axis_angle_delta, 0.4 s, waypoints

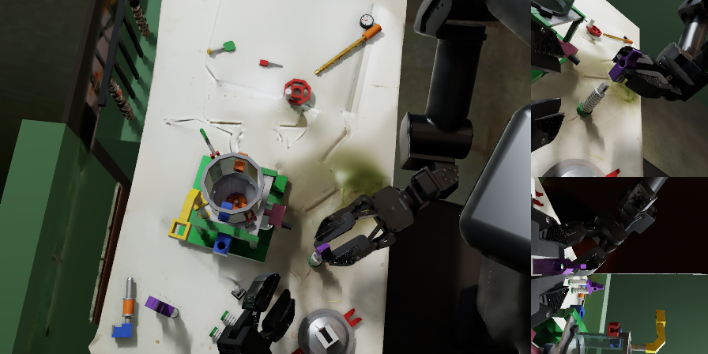R 245 6 120, 71 70 -1, 70 -71 0, 18. L 305 87 80, -23 -88 -42, -60 47 -65, 30. Camera 304 198 1105, 8 -29 -96, -97 -26 0

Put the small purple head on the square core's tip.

right position: 0.1 0.1 -0.4; rotation: 0.07 -0.06 -1.00 0.2; gripper: 0.5
left position: 0.0 0.0 0.0; gripper: 3.1
